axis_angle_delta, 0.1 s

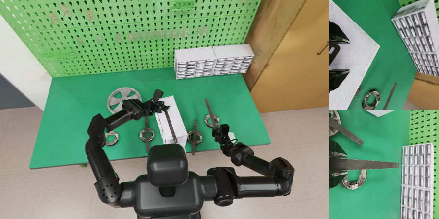R 439 -371 144, 86 7 -51, 9 -100 0, 23. L 603 -27 240, 49 -60 -64, -73 -68 7, 46. Camera -119 5 1371, 52 -2 -85, -6 -100 -2

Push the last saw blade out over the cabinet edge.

right position: 0.8 -1.0 -1.5; rotation: 0.38 -0.54 -0.75 1.2; gripper: 0.0
left position: -0.9 -0.1 -0.6; rotation: 0.06 0.96 -0.27 1.0; gripper: 4.6
